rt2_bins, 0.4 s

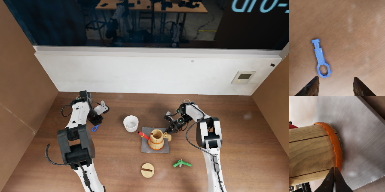R 391 -61 42, -38 74 -55, 33 -45 -83, 0. L 427 365 111, 23 -8 -97, -64 -76 -9, 37. Camera -45 70 889, 66 1 -75, 3 -100 1

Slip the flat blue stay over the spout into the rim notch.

0 128 128 128 128 128 128 255 132 142 120 124 129 145 150
